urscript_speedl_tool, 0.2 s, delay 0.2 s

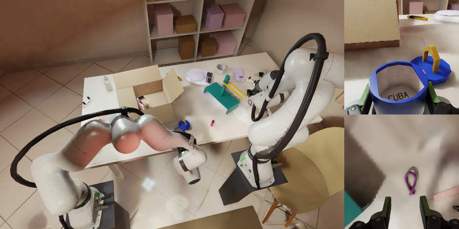R 563 972 863, 6 91 40, 100 -3 -7, 41. L 41 1062 612, -23 18 96, 97 1 23, 70. Camera 1084, 0 81 59, 100 0 0

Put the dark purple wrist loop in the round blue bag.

speedl(in_tool([-0.018, 0.003, 0.044, 0.04, 0.02, -0.01]), a=5) # right
rq_move(132) # right
speedl(in_tool([0.000, 0.000, 0.000, 0.00, 0.00, 0.00]), a=5) # left
rq_move(165) # left
